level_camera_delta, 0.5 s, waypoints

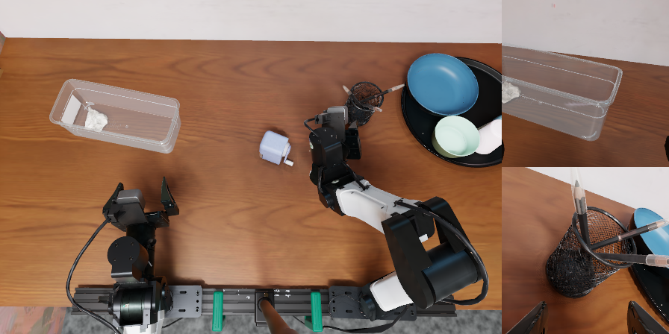R 243 773 379, 43 36 83, 84 -49 -22, 44. L -228 725 209, -10 13 99, 99 -9 11, 93. Camera 895, 1 94 33, 100 -1 0

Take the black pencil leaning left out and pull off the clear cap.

R487500548498517494490
